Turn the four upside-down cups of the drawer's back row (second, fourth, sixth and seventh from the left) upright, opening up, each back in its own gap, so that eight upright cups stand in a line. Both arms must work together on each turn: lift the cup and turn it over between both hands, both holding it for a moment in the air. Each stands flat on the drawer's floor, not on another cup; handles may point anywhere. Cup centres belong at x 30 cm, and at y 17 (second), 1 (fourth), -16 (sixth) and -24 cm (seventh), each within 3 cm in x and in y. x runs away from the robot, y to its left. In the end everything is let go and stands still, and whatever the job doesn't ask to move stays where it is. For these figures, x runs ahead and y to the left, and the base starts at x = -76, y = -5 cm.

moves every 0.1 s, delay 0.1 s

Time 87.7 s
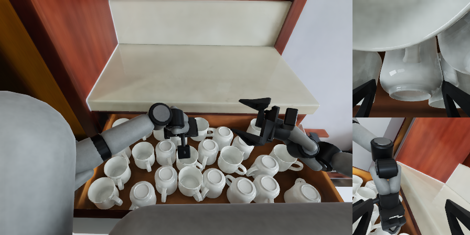C546 R544587345406483528533452581087e620559266 L505638369495589546401500489077e439577291

L502500505
L502499506
L503499503
L503499501
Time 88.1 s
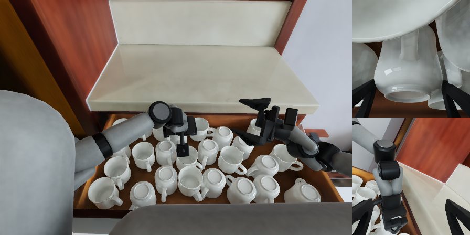C546 R544587345406483528533452581087e620559266 L505638371494589546401500488077e440577292

L503499499
L503499499
L503499499
L503499499
L502499500
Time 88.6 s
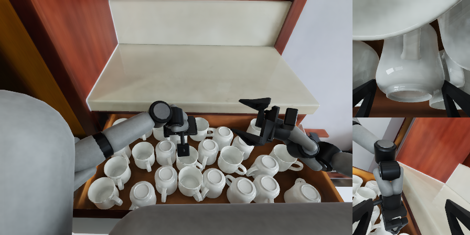C546 R544587345406483528533452581087e620559266 L505638371495589545401500489077e440577292

hold
hold
hold
L500499500500500500460
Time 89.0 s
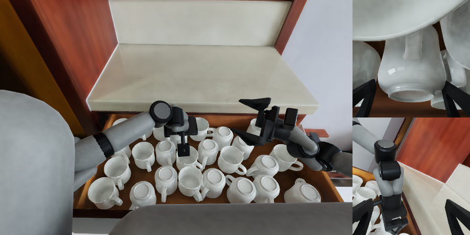C546 R544587345406483528533452581087e620559266 L506638371495589545401500489077e440577292

L500499500500500500460
L500499499499500500460
L500499499499500500460
L500499500500500500460
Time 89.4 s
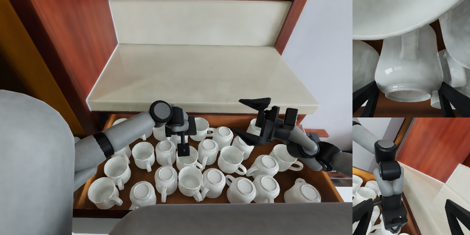C546 R544587345406483528533452581087e620559266 L506638371495589545401500490068e440577292

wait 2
L501494499500502500490
L503489497501503500490
L504478497501507497490
L503470497500510495490
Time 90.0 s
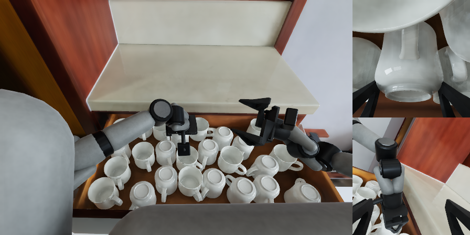C546 R544587345406483528533452581087e620559266 L507635370497589546400500493068e439575292

L496470499497510490490
L491472500495509486490
L488479496493506485490
L489484491491503484490
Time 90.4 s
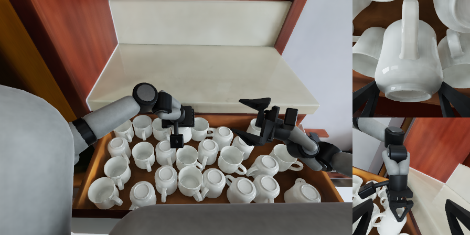C546 R544587345406483528533452581087e620559266 L506625369517590540402516506068e433569292

R497498500501500498500 L493486488491501482490
R494497499503499497500 L493487488491500482490
R491495498506499494500 L494488487491499483490
R490494499508500493500 L496488486491498482490
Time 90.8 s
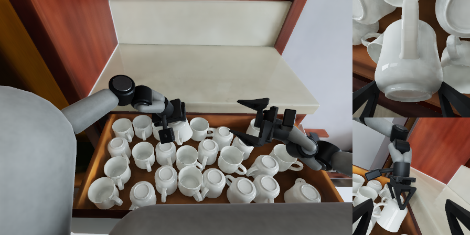C546 R543587344405484526530449580087e621559266 L503619366540587529409540504068e427565288

R487491497509499491500 L496487488491496482490
R486492497510499489500 L497486488491495482490
R485490497511499489500 L499483490492494483490
R485491498512499489500 L499482492493493483490
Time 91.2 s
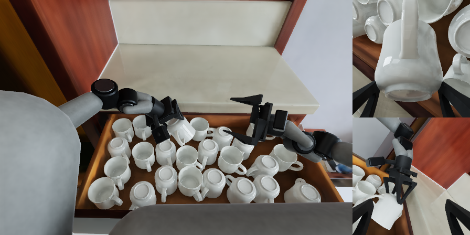C546 R536584342403493523522435573087e621557267 L502614361559578521422562493068e423563283

R485491497511499489500 L500482494493491483490
R486491497511499489500 L500482494492491483490
R487492497510499490500 L500481494492491483490
R489493498509500491500 L500481495492490483490
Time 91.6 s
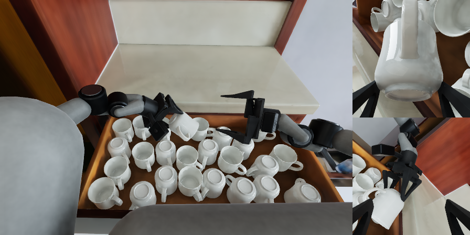C546 R530581340402503520510422562087e622553267 L502607358574564521440577478067e419562279

R490493498508500492500 L501481496492490483490
R492494499507500493500 L501481496492490484490
R494495500506500494500 L501480497493489484490
R495496500505500495500 L501480497493489484490
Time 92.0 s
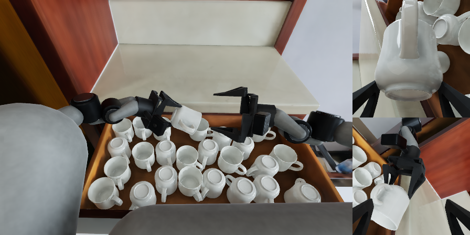C546 R525579339403511520502415553087e623550268 L503599356584549526463585462067e416560274

R498497501503500497500 L500488498495494490490
R500498501 L500490498496495492490
L501487499496493490490
L501487499496493490490
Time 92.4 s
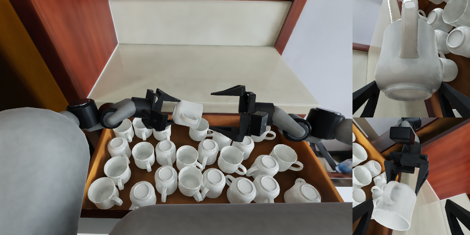C546 R524578339403513520499414551087e623549268 L504594355587538531480586453067e414558271

L500492499497496494490
Re499491503 L500493499497496495490
Re499490503 L501491499497495493490
R502499501 L501491499496495492490
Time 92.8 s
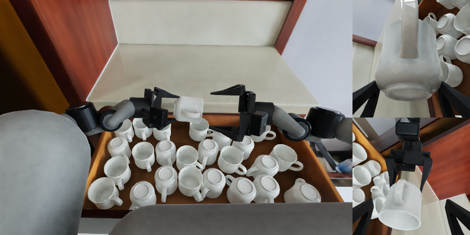C546 R524578339403513520499414550087e623548268 L504591355588531535490585449067e413556270

L501492499496495493490
L501494499497496495490
L500496499499498497490
L499498499
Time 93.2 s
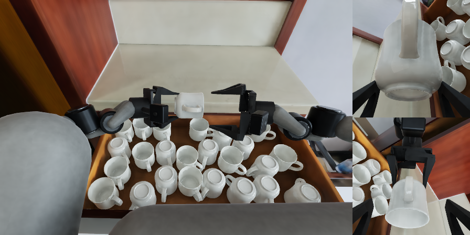C546 R525578339403513521499413550087e623547269 L505588355589526538499584446067e412556269

hold
hold
L501498500
L501498500
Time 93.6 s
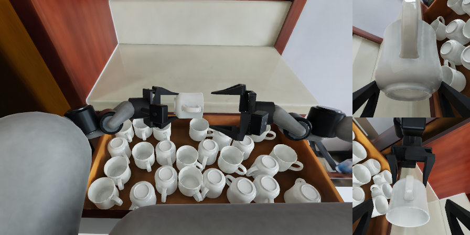C546 R525578339403513521499413550087e623547269 L504588355588526539499584446067e412555268

hold
hold
hold
hold
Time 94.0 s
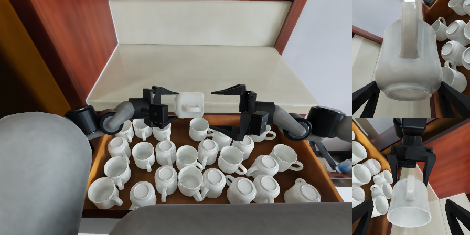C546 R525578339403513521499413550087e622547269 L504588355589525539500584445067e412555268

R493500502500500500460
R487501503499500500460
R483500504498500501460
R483500503498500501478
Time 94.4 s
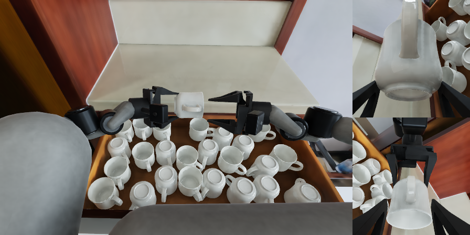C546 R522579340403514521499414551045e622549269 L504588355588525539500584445067e412555268

R485499503499500501494
R488498502
R489499501e496501507
R490499501499499500500e497499507
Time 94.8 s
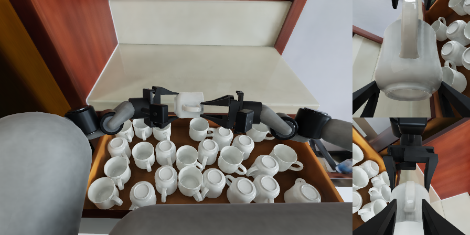C546 R518580341403513521500415552030e621554271 L504588355588525539500584445067e412555268

R492497504
R492496505
R493498503
R495499502
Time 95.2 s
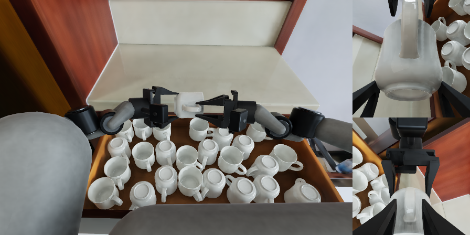C546 R515579342403513521500415553030e620554272 L504588355588525539500584445067e412555268

R497500501
R498500500499500499470
R498500500499500499470
R498499499499500500485
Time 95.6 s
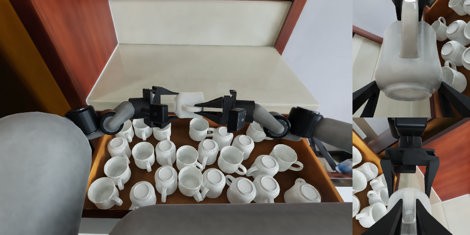C546 R514579342403513521500415553012e619555273 L504588355588525539500584445067e412555268

R499499500500500500492
R499499500500500500492
R499499500499500500492
hold
hold
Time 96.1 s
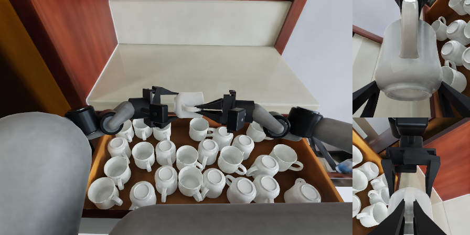C546 R514580342403514521500415553009e619555273 L504588355588525539500584445067e412555268

hold
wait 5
L500499500500500500521
L500499500500500500521
L500499500500500500519
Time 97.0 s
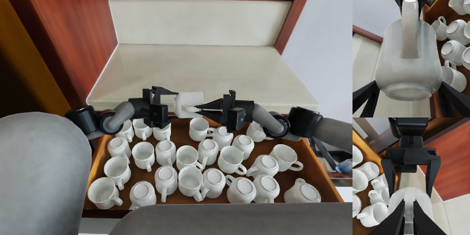C546 R514580342403514521499416554009e619555273 L504588355588525539500584445076e412555268

R500496500
R500497500
R500498500
hold
R500501500502499497492 L486500499
R499504500502499494492 L473500498499500500500
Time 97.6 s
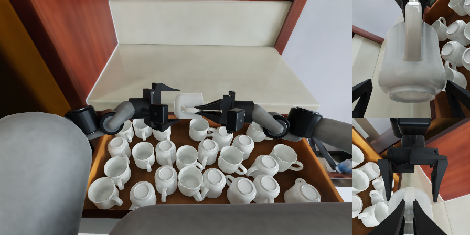C546 R514580342403515521499416554009e619555273 L504587354589525539501584445086e412554268

R498507499503498491492 L462502497496498499500
R498507499504498490492 L462502495493497498500
R498507499503498491492 L464503493492497498500
R498508499503498490492 L463503492492497499500
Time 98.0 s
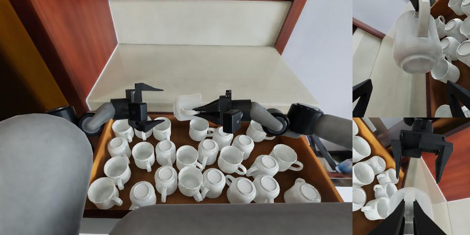C546 R513583342405524520489414550009e619553274 L491587353589524540505580440086e410545265

R498510500504498488492e499488506 L463503490492497498500
R497509499504497488492e498487507 L464504488492497498500
R498509502505497486492 L465503487492496498500
R499511504506498484492 L464503487492496498500
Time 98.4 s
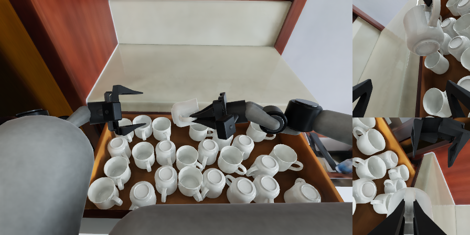C546 R512587341409538517473416546009e619550275 L477587349588525541511573433086e409535263

R498508501505498488492 L474502490494498499500
R496508498504497488492 L488503495497499500500
R497512500505497484492 L499502496
R496514500506496482492e495491511 L500503496
